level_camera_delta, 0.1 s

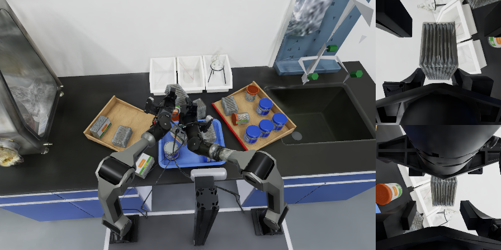R -22 800 620, -23 16 96, 33 -92 23, 72. L -86 779 676, 10 24 96, -33 92 -20, 45. Camera 1032, -1 83 55, 100 1 0

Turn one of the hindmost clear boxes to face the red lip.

R499491500503499499499 L500500501500500500483
